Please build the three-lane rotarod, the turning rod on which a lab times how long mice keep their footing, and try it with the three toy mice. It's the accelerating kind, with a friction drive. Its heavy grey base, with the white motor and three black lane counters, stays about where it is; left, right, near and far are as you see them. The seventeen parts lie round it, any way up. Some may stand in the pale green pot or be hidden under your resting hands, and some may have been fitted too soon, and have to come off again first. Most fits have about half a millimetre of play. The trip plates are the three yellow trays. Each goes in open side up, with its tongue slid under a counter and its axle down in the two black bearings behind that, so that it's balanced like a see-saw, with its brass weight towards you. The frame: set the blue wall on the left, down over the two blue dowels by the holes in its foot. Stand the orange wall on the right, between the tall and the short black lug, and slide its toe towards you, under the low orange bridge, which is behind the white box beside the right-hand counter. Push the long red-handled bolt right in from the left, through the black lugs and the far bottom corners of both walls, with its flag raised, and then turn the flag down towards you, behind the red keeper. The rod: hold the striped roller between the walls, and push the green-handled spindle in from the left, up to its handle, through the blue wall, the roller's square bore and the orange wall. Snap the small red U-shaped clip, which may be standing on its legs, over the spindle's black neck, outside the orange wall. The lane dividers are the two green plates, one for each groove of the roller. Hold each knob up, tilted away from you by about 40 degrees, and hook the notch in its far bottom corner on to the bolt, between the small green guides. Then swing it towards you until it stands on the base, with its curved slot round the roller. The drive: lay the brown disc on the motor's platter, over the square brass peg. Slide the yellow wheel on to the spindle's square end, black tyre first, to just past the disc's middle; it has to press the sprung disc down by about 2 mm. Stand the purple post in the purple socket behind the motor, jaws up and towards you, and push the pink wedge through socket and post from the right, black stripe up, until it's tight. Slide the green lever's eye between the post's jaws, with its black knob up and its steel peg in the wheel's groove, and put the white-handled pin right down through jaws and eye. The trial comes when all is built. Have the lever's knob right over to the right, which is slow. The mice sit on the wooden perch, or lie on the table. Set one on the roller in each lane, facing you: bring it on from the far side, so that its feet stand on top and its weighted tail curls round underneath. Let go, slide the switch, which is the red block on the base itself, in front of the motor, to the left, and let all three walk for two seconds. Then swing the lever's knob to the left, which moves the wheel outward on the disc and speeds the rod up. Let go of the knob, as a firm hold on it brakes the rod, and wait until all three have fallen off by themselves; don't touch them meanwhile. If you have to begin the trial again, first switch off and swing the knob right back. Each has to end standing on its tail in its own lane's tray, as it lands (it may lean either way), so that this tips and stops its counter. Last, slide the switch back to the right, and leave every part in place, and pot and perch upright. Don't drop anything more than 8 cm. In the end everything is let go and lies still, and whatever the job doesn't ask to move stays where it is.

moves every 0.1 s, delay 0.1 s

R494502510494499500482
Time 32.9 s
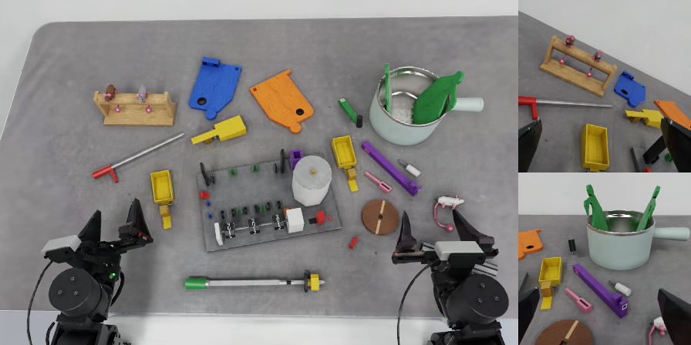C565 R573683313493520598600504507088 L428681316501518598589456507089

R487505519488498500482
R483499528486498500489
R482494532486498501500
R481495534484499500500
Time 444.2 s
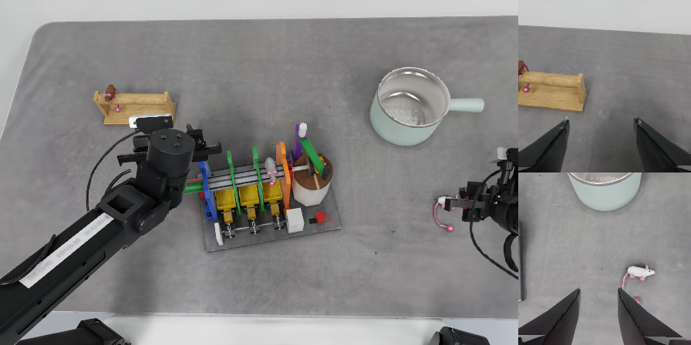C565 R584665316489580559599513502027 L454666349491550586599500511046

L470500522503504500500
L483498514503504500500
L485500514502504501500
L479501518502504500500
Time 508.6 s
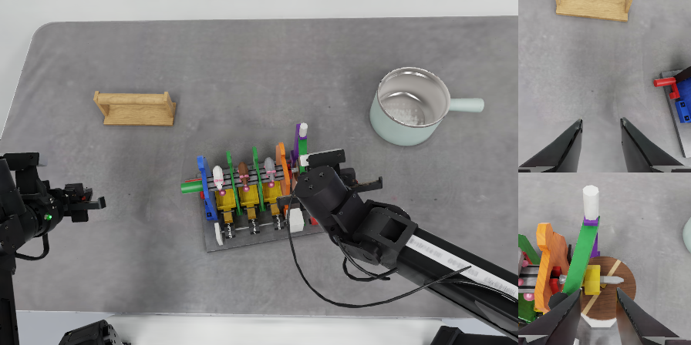C565 R523672328487565575598499518024 L418665316510581558599487501026

R504490489
R502488484
R502488484
R514487482499501502500
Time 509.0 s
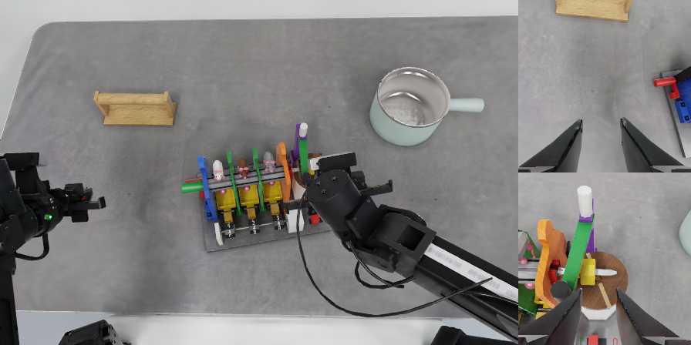C565 R525668324485565575598500520024 L418665316510581558599487501026

R525489479498501504500
R522493483497501503500
R519510487496500503508
R521524488495499504508
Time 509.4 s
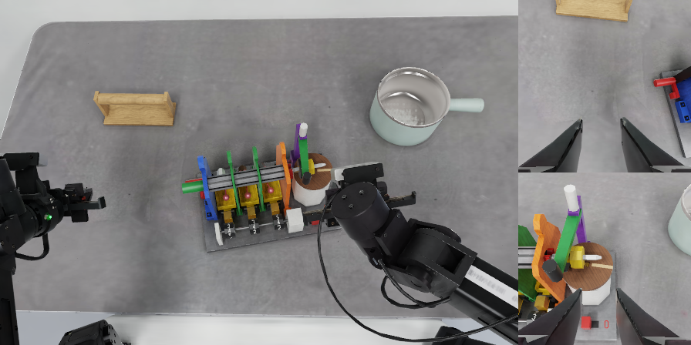C565 R532665318483565574598503519026 L418665316510581558599487501026

R521524489496499505505
R510526494497498506500
R503531498497498507500
R500533499497498506500
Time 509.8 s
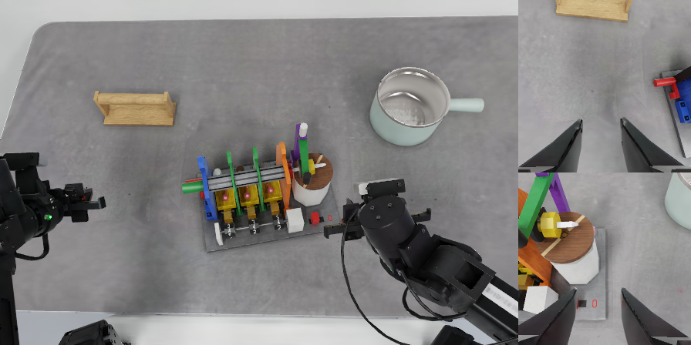C565 R539676315481568570598509518032 L418665316510581558599487501026

R495531501498498507500
R490531502498498507500
R488530502498499507500
R483528501498499507500
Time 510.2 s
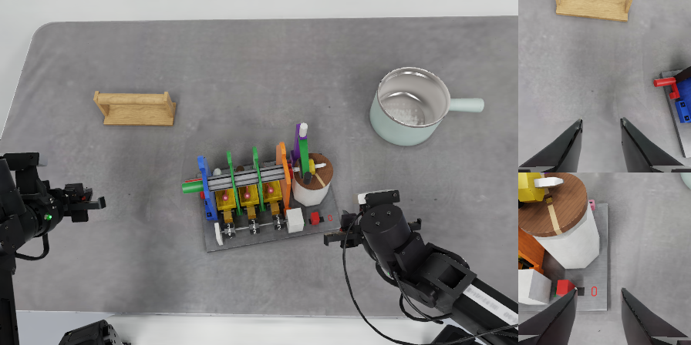C565 R539690315476571567597515519032 L418665316510581558599487501026

R480524501498499507500
R480519501499499507500
R483514501499500506500
R484509500499500505500
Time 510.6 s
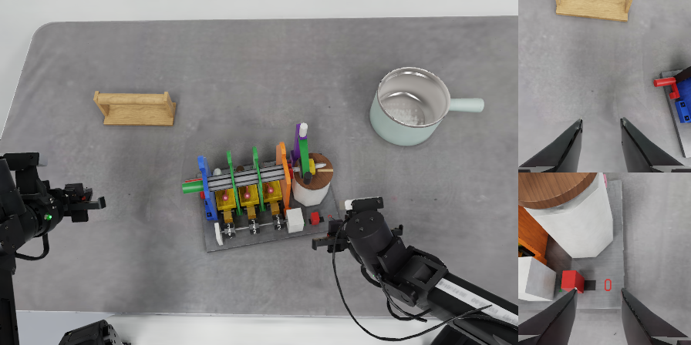C565 R534700315472571564596521519032 L418665316510581558599487501026

R484505499499500504500
R486503499500500504500
R489501500500500503500
R491500500
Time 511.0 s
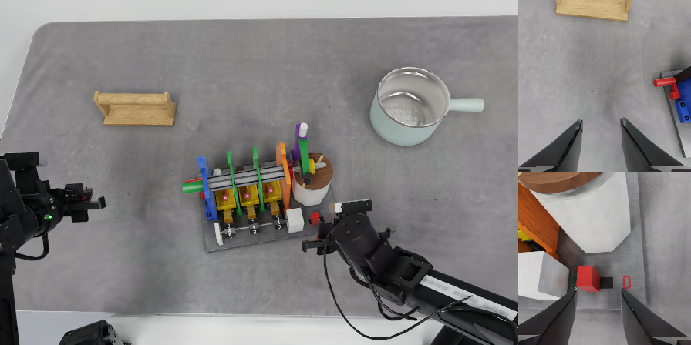C565 R529703314469571563595524519032 L418665316510581558599487501026

R492500500500501502500
R491500501500501503500
R491500501500501503500
R493499501
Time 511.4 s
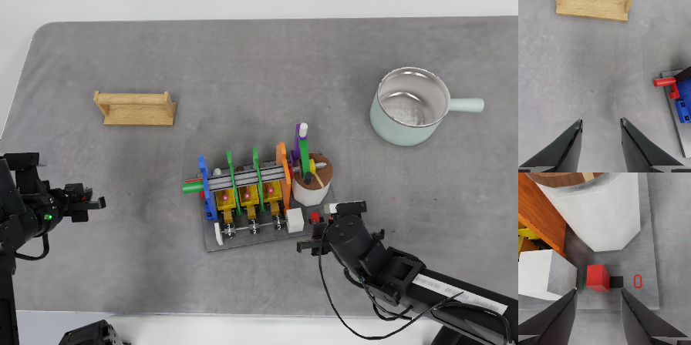C565 R526704314468571562595526519032 L418665316510581558599487501026

R496497501
R498497501
R499498501
R499498501
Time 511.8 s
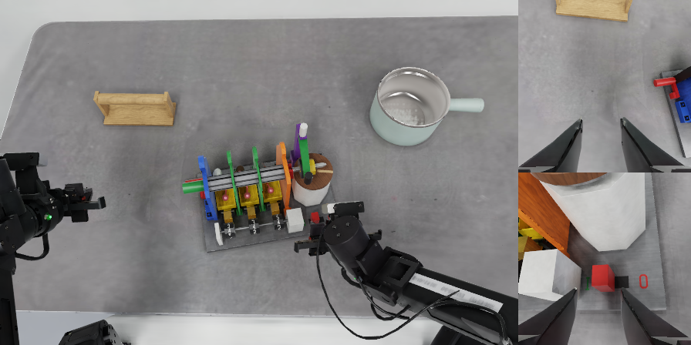C565 R525704314468571562595526519032 L418665316510581558599487501026

R498498501
R499498501
hold
hold
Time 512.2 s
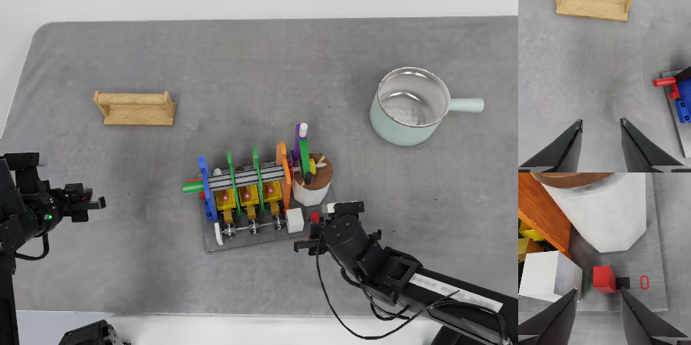C565 R525704314468571563595527518032 L418665316510581558599487501026

hold
hold
hold
hold
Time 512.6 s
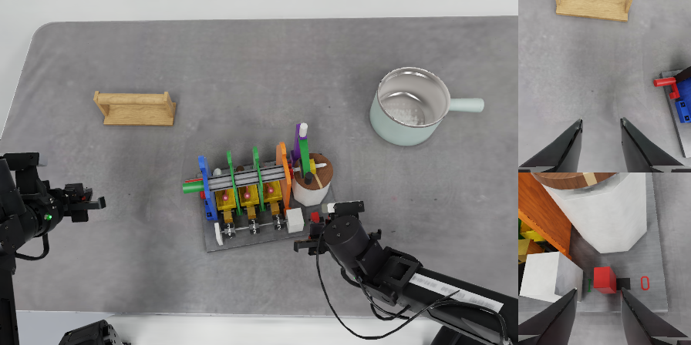C565 R525704314468571563595527518032 L418665316510581558599487501026

hold
hold
hold
hold
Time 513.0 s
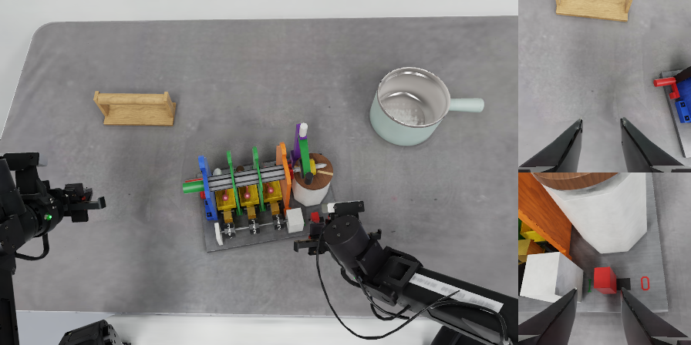C565 R525704314468571563594527518032 L418665316510581558599487501026

hold
hold
hold
hold
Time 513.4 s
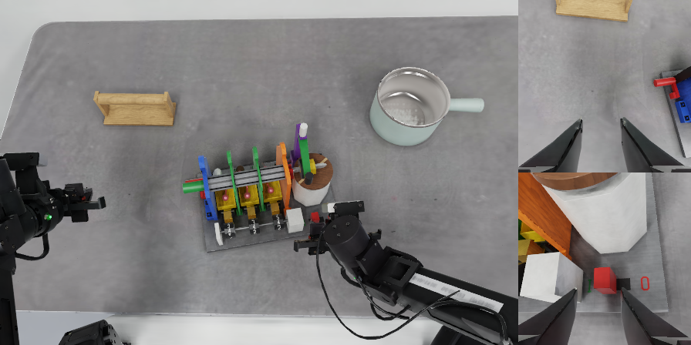C565 R525704314468571563594527518032 L418665316510581558599487501026

hold
hold
hold
hold
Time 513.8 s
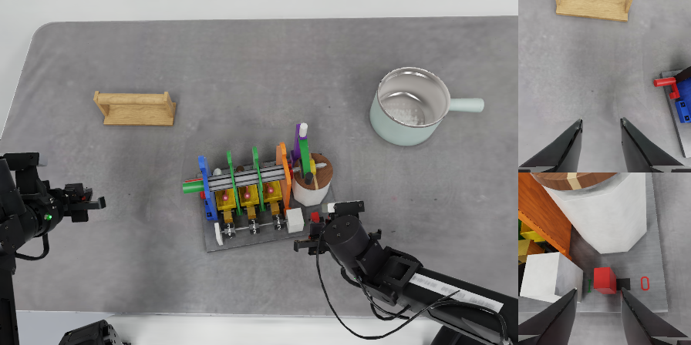C565 R525704314468571563595527518032 L418665316510581558599487501026

hold
hold
hold
hold
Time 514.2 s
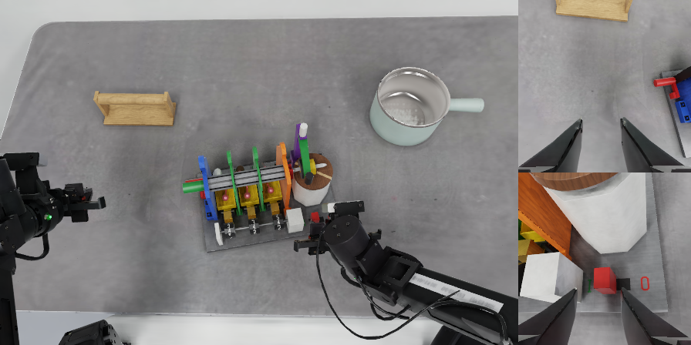C565 R525704314468571563595527518032 L418665316510581558599487501026

hold
hold
hold
hold
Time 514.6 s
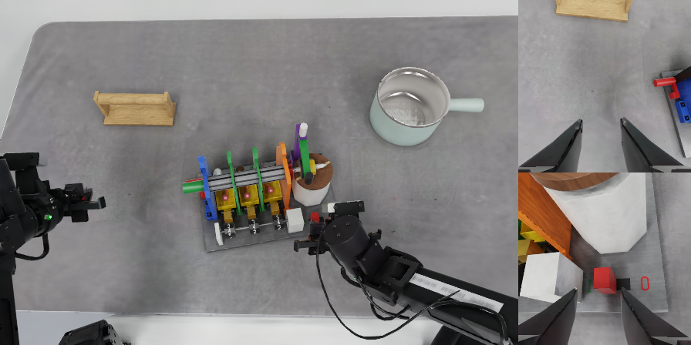C565 R525704314468571563595527518032 L418665316510581558599487501026

hold
hold
hold
hold
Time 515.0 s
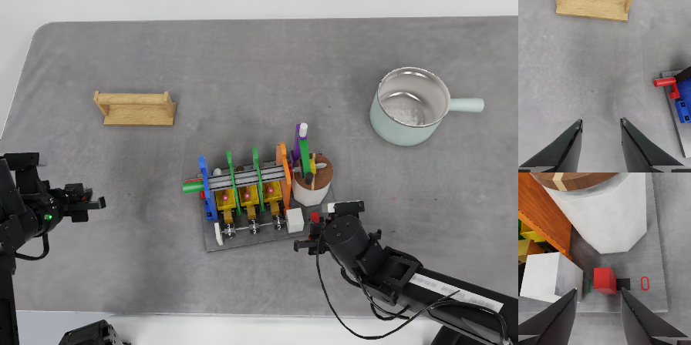C565 R525704314468571563595527518032 L418665316510581558599487501026

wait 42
R499503502
R499506505
R499506505
R499506505
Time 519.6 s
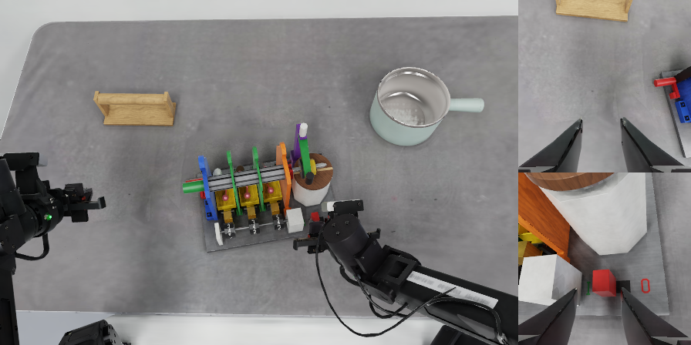C565 R525705315468571563594528518032 L418665316510581558599487501026

R498507506
R499506505
R499506505
R498506507
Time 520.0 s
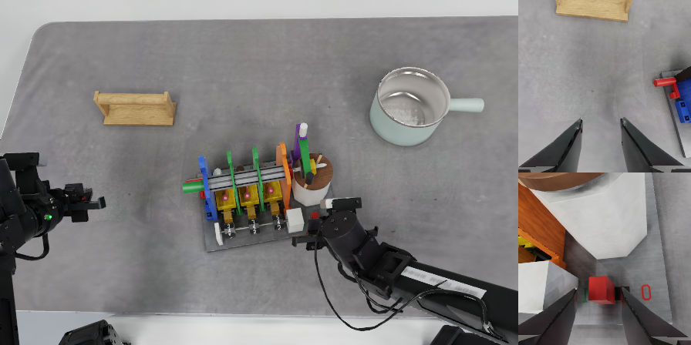C565 R524707317468571563594528517032 L418665316510581558599487501026

R498506506
R502504503500500499485
R507503502500501498485
R507503501500501498490
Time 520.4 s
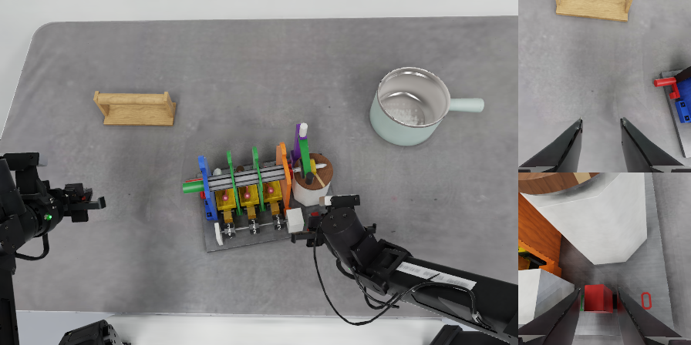C565 R524708319468571563594528517023 L418665316510581558599487501026

R510504501500502496500
R514505501500503495500
R514506501500503495500
R515506501500503495500
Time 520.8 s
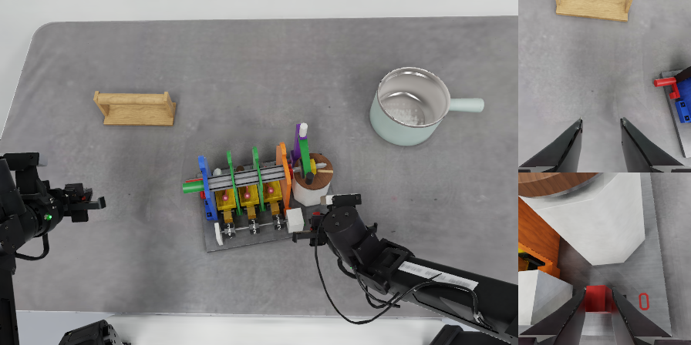C565 R525708319468571563594529517018 L418665316510581558599487501026

R516507501500503494500
R517507501500504494500
R517508501499504494500
R520509501499505493500
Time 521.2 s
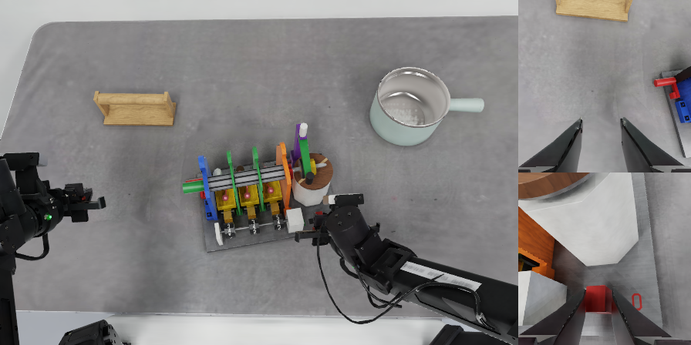C565 R526708319468571563595528516018 L418665316510581558599487501026

R521510501499505493500
R519509501500505493500
R518509500500505493500
R518509500499505493500
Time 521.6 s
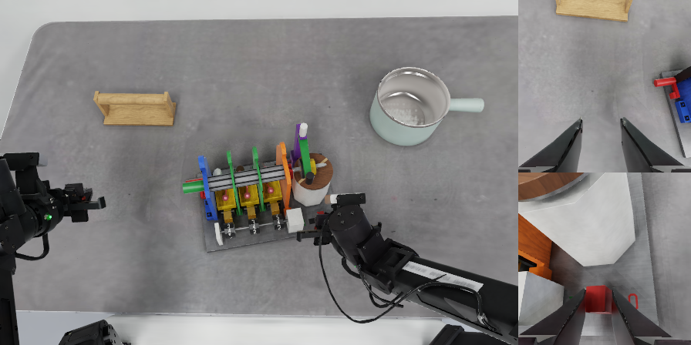C565 R527708319468571563595528516018 L418665316510581558599487501026

R518509500499505493500
R518509500499505492500
R518509500499505493500
R518509501500505493500
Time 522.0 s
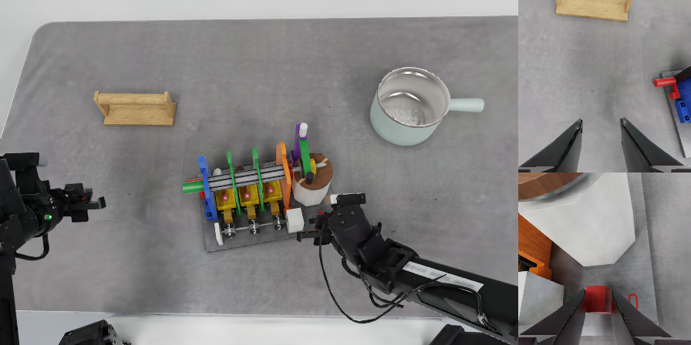C565 R527708319468571563595528516018 L418665316510581558599487501026

R518509501500505493500
R517508501499505493500
R507504500500502496507
R497499500501499500507
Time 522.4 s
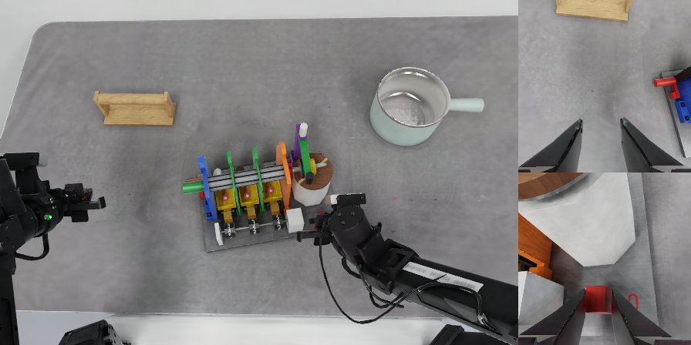C565 R527708319468571563595528517019 L418665316510581558599487501026

R499490491
R500481482
R508479480
R514483481
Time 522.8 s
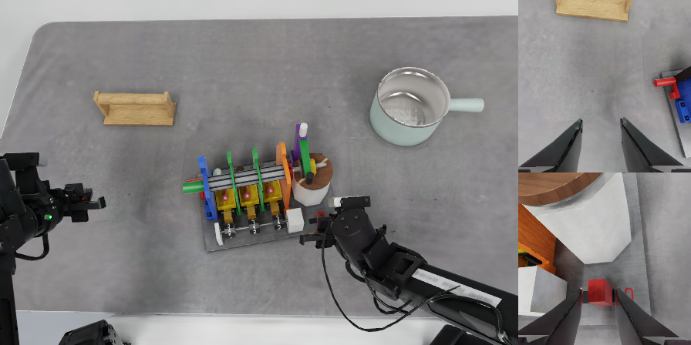C565 R528704316469570564595527517024 L418665316510581558599487501026

R517485482
R518484482
R510491488
R502498493
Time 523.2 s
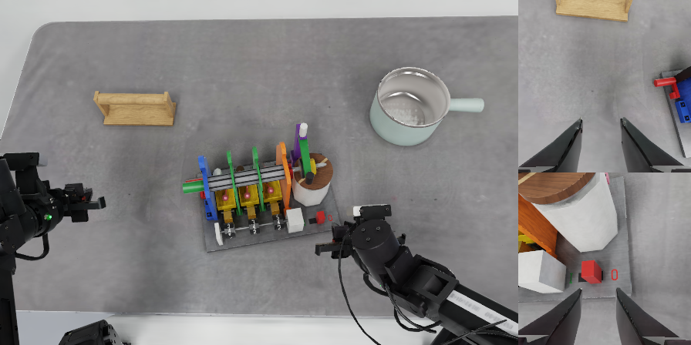C565 R535697311469570565595527516024 L418665316510581558599487501026

R497501497498497500500
R496499498
R495498499500497502500
R494497499500498502500
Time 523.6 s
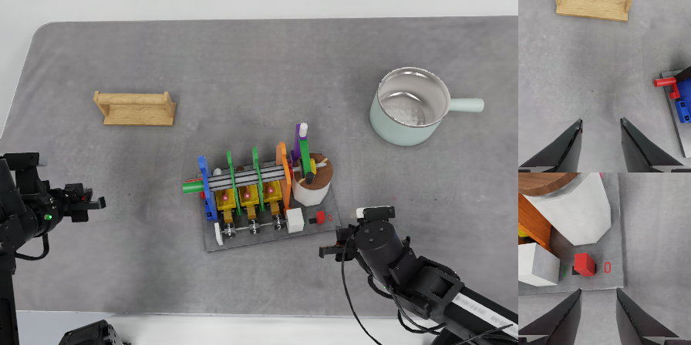C565 R536698309470572563595526516024 L418665316510581558599487501026

R495497500
R497498500
hold
hold
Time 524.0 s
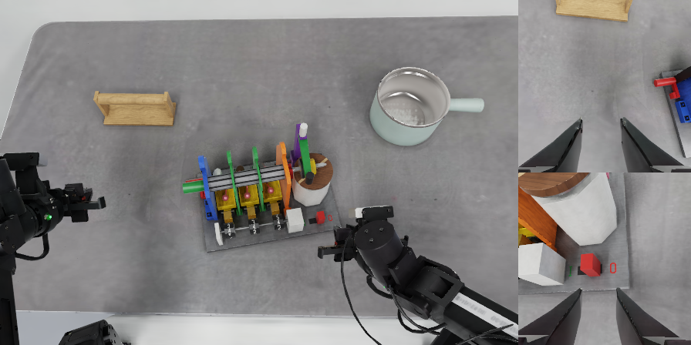C565 R535697309468571563595527517024 L418665316510581558599487501026

hold
hold
hold
hold
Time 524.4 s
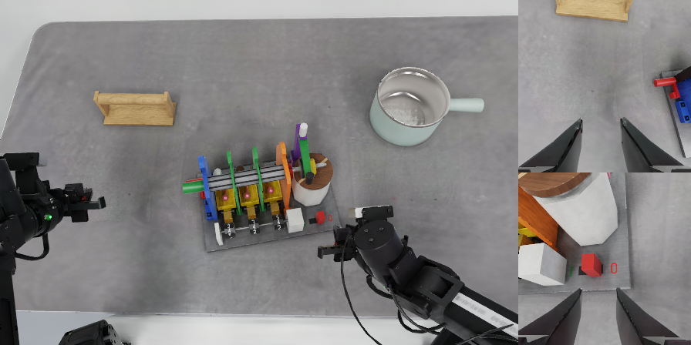C565 R535697309468571563595528517024 L418665316510581558599487501026

hold
hold
hold
hold
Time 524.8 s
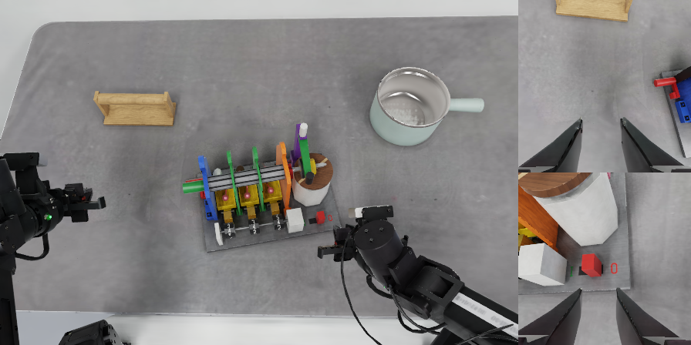C565 R535697309468571563595528517024 L418665316510581558599487501026

hold
hold
hold
hold
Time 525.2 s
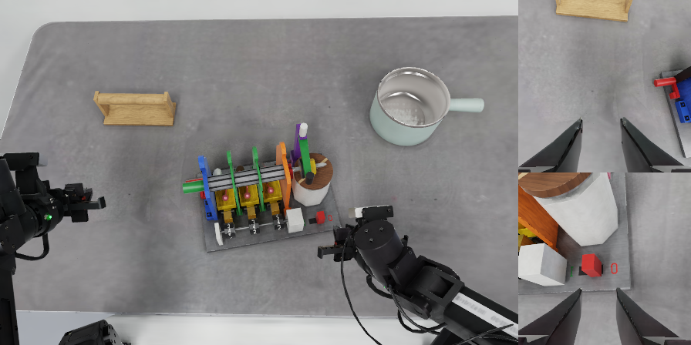C565 R535697309468571563595528517024 L418665316510581558599487501026

done
